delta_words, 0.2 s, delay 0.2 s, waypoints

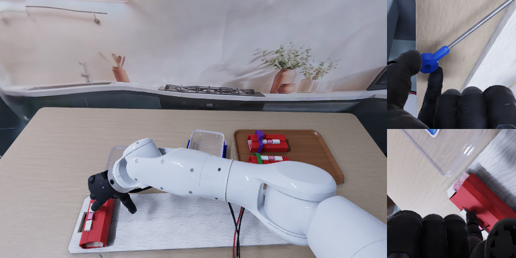R -240 612 301, 13 99 8, 99 -12 -7, 92, tips -44 -95 208, -35 -213 200, -10 -146 111, 0 -145 100, 18 -139 91. L -153 657 58, 23 93 -27, 65 6 76, 22, tips 19 134 200, 17 162 192, -2 137 116, 12 137 103, 26 136 94. Camera 698, 0 72 69, 100 0 0

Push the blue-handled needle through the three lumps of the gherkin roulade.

R right 3 down 5 near 1 tipright 1 open 2t501500500i500500500 L left 50 up 33 near 13 tipaway 1 cw 16 tipleft 1 close 19t500500500i500500500l500500500
